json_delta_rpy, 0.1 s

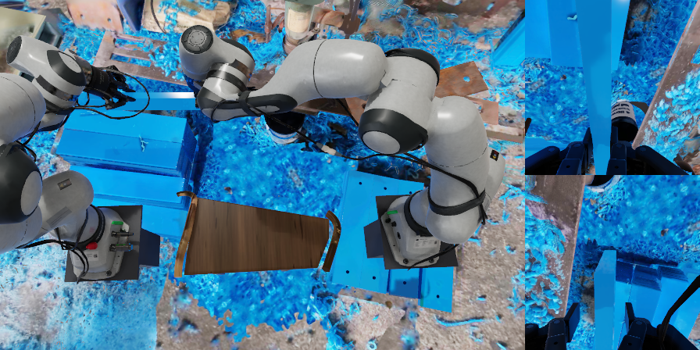R 389 156 158, 16 14 -98, -99 2 -16, 53. L 396 376 154, 14 -43 -89, 99 -2 17, 22. Camera -175 -17 1163, 28 -1 -96, -4 -100 0

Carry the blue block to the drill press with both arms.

{"right": {"position": {"x": 0.4, "y": -0.3, "z": -2.6}, "rotation": {"roll": -0.1, "pitch": -0.1, "yaw": 0.0}, "grip": 0.60}, "left": {"grip": 0.01}}
